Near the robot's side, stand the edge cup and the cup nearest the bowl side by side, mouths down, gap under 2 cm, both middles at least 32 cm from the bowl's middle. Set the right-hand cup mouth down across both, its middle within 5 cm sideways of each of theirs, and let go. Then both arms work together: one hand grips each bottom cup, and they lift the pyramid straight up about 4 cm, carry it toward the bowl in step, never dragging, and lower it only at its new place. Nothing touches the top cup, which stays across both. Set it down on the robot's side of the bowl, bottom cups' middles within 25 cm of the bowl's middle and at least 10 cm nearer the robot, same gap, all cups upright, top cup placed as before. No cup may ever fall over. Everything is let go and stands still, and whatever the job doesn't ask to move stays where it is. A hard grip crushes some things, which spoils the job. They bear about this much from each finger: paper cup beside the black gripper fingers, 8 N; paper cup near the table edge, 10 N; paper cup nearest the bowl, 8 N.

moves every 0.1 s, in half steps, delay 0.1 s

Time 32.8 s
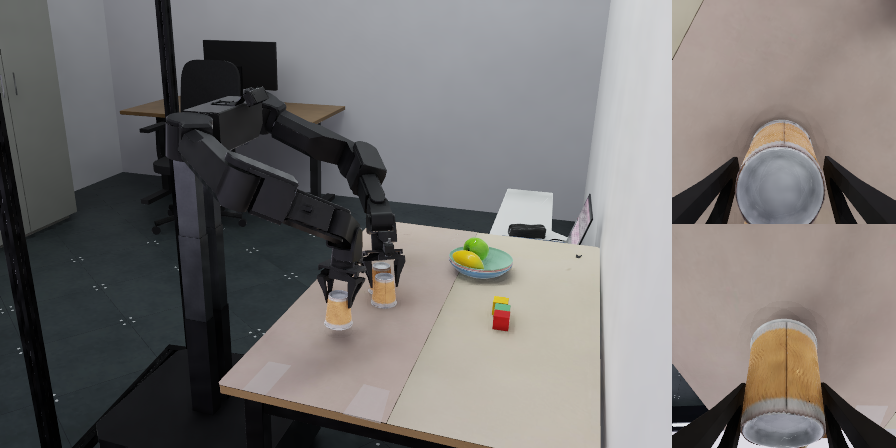C518 R495675613492598485590501457056e441583599 L526683655505591458401500489077e515612749

hold
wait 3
R501496504 L501492504
R502490506 L501484508
R507478512 L497462516
R510466522 L499444526
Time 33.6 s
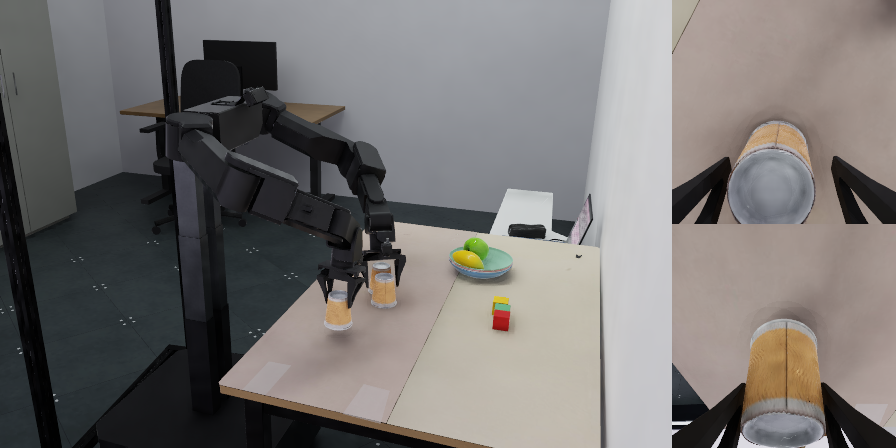C518 R494674614490598484590502456056e441582599 L523681656504591459401500489078e516612751

R517452528 L509436541497492499500
R519442529 L512432545497484497500
R519444534 L497450550496480500500
R519446535 L490464553494476500500
R524448542 L488476560496472500500e500524564
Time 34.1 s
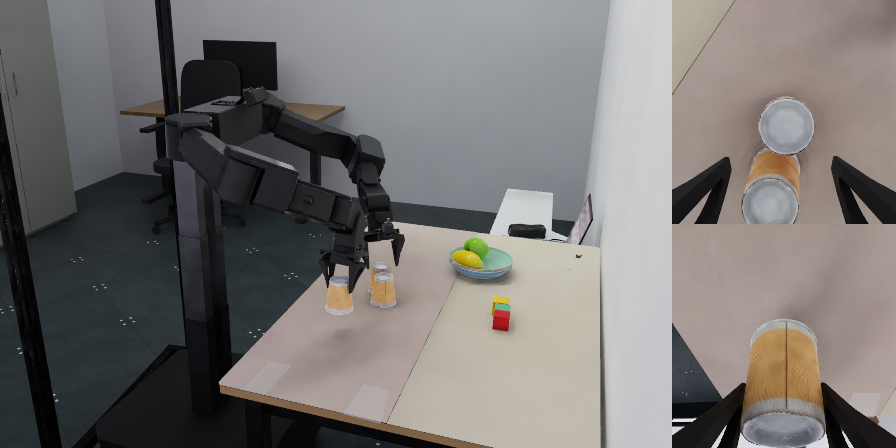C518 R496664619490598485589502455056e442578600 L525670666513590459404501472078e518610762

R530450547501500497500 L489484564498470501500e496530559
R540462558501506497500 L480494561496470506500
R548472566499510496500e551470539 L487488558496470500500
R536480551e542470533 L493486539497482499500
R533484543497506499500 L489492534498486501500
